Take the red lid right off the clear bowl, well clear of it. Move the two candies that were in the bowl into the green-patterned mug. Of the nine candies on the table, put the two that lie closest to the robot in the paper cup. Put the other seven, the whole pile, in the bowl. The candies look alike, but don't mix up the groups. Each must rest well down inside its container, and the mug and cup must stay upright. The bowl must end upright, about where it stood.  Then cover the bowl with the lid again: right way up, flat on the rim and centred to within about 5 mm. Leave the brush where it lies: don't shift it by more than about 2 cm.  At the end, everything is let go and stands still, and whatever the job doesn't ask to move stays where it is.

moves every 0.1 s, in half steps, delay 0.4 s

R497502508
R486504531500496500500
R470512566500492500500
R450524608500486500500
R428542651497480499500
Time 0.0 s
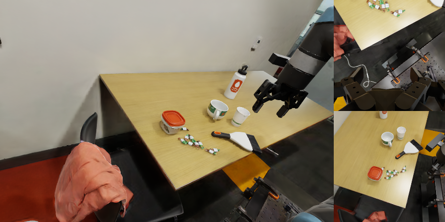C534 R601567375500600503599499510085

R411566690497474499500
R398596721497470499500
R417584677497476499500
R411610690498474501500
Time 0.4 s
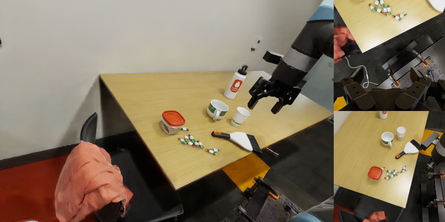C534 R598568382500600503599499513085

R409638695498474501500
R428616655498478501500
R422648668498476501500
R423672670497474499500
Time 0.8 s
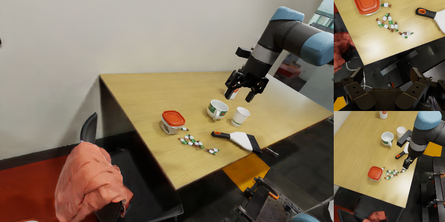C534 R587576405500600502597499523085

R439644634497480499500
R437666634497478499500
R442676626497478499500
R446682618498478501500
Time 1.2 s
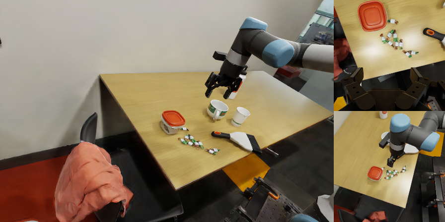C534 R577591426500600501594500533085

R452672603498480501500
R465640576500484500500
R479596549500490500500
R487558527500494500500
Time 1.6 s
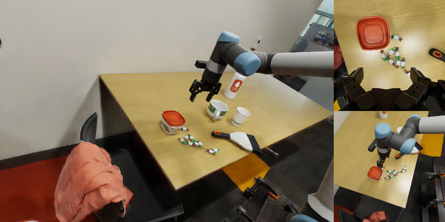C534 R570610443500600500591500541085

R494532513
R498516505
R499510503
R500506500
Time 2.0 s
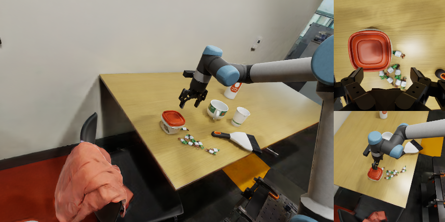C534 R565627453500600500588500548085

R500504500
hold
hold
hold
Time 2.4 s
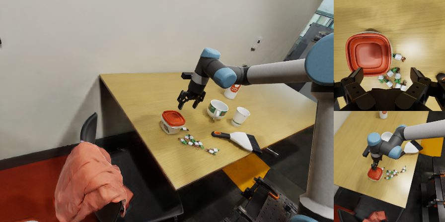C534 R564630455500600500587500549085

hold
R500510504500498500460
R499522509500498500460
R499532513500496500460
R498538518
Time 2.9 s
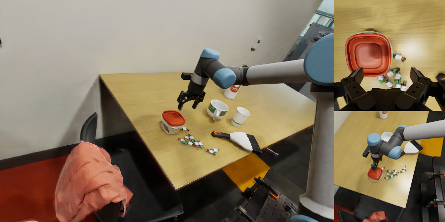C534 R564630455500600500587500549085

R497542520500494500460
R495544521500494500463
R497538519500496500474
R497536514500496500474
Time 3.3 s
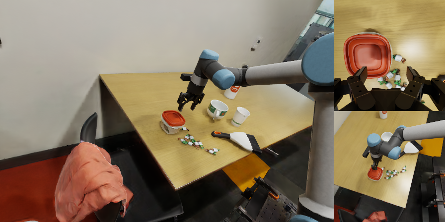C534 R564632455500600500587500549064

R499532509500498500485
R500528506
R501526504
R501522502
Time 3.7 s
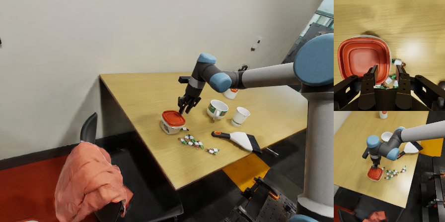C534 R564637458500600500586500551028

R500520500
R502514499
R501510497
R501508497
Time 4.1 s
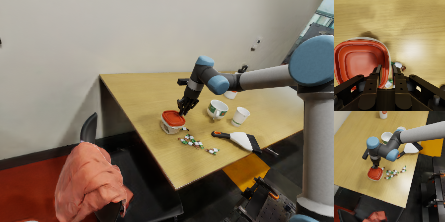C534 R563641459500600500585500552019

R503506497
R502506495499500498481
R502504495499500498481
R501504497500500500481
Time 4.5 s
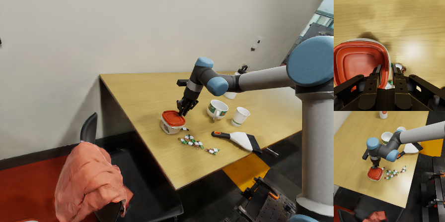C534 R563642459500600500585500552019

hold
R499502498500500500493
R499500498500500500494
R499492498500500500494
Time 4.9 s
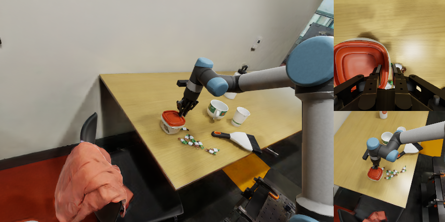C534 R564643459500600500585500552013

R499484498
R513450510
R523418521503500503494
R548398546504500505500
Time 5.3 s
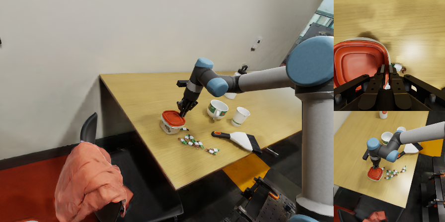C534 R564643459500600500585500552006

R567388566507500506500
R558410559507500506500
R500500500500500500500
R500500500
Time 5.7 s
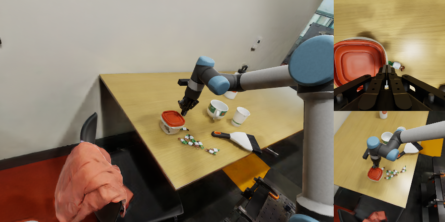C534 R564641459500600500585500552001

R490510491
R494504496
R497492499
R498482501
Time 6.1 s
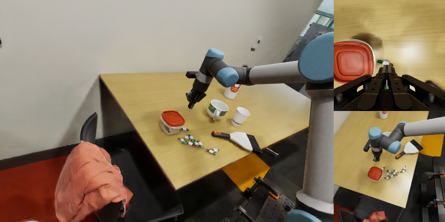C534 R571631464499600501585500552001

R497474503503500501518
R497468503503500501518
R498470505503500501518
R498474505503500501518
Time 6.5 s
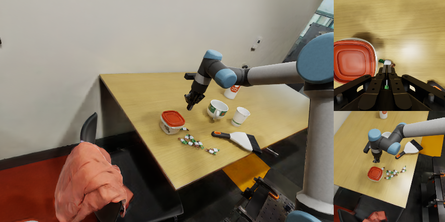C534 R570633463500600500585500552001

R498478505503500501506
R496482506
R496484506
R496484506
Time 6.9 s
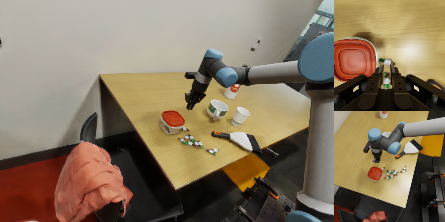C534 R570631463500600500585500552016

R498486505
R497488503
R499492503
hold
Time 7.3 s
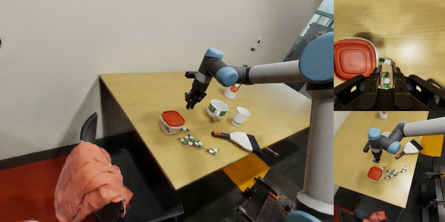C534 R570630463499600500585500552019

hold
hold
R499504498
R499504498
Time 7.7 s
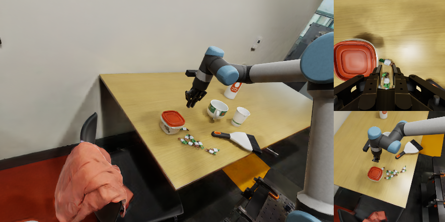C534 R570629463499600501585500552019

R499504498
R499504498
R500504500
R502504499
R502504499
R502504499
R502504499
R502504499
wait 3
R493504481
R479510446497500499500
R472512429
R475508437
R480502454
R488496475
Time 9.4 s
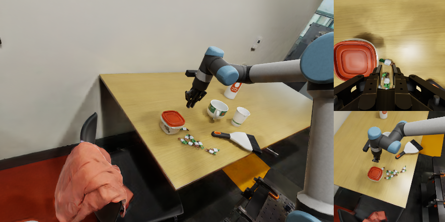C534 R570629463499600501585500552019

R493494488
R495492493
R497492497
R497492499
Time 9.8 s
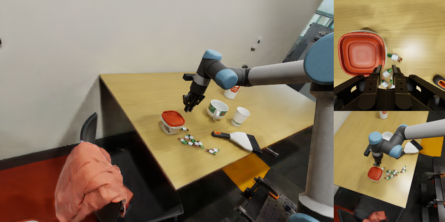C534 R567631456500600500585500552019

R498494501
R498496501
hold
hold
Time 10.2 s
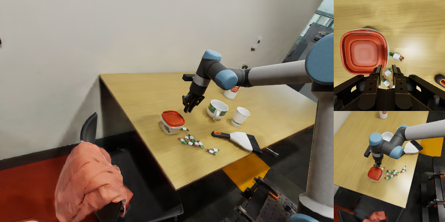C534 R566631454500600500585500552019

hold
hold
R498510505
R494522511
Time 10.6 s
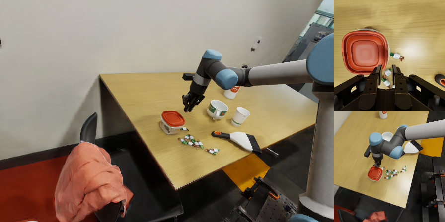C534 R566630454499600500585500552019

R489532515
R486540518
R484544519
R484546519499500498500
R486544518
R488542513
R493540509
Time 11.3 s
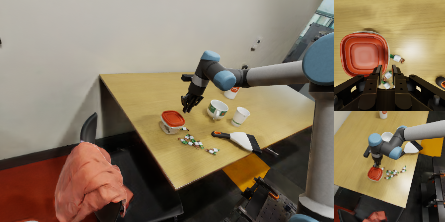C534 R565633455499600500585500552019

R496536506
R497532503
R499528503
R499524503
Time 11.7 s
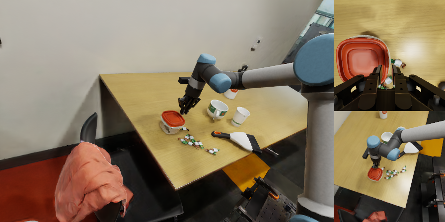C534 R564638457500600500585500552019

R500520500
R500516500
R499512498
R501510497
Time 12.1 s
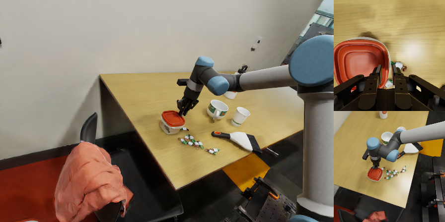C534 R563641458500600500585500552019

R501508497497500499481
R501508497497500499481
R501508497497500499481
R500506500
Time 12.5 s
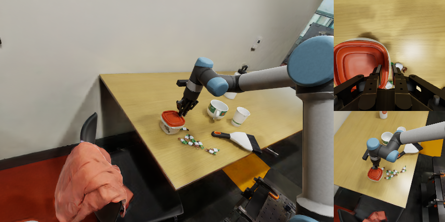C534 R563642458500600501585500552019

R500502500500500500493
R500502500500500500494
R500494500500500500494
R501486502
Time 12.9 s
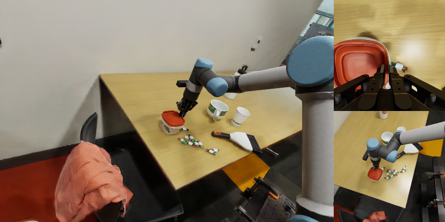C534 R563643458500600500585500552007

R517464515503500501494
R533442530
R551426549506500504494
R564418563506500504494
R573414570507500506494
R577414575509500505494
R560432560506500504494
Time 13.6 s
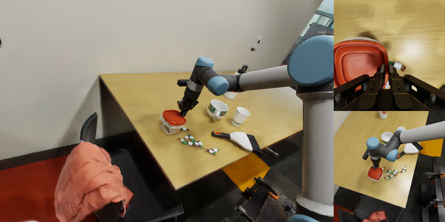C534 R565641459501600500585500552007

R543450543505500502494
R525466526
R513476516
R506482510
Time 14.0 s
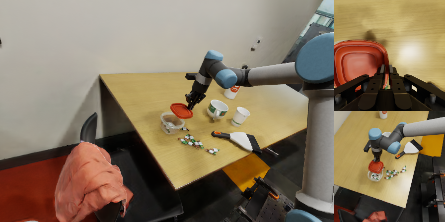C534 R573632466499600502585500552007

R503484507
R502486506
R501490504
R500494500
